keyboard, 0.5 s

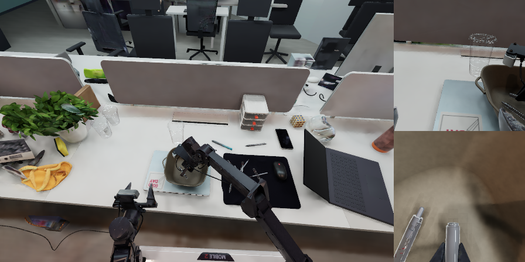R -43 807 470, -33 89 31, 56 -8 82, 12. L -225 694 303, 4 4 100, 100 -7 -4, 86. Camera 859, 0 75 66, 100 -1 0

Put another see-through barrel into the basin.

R> d38 r57 s6 e1 z9
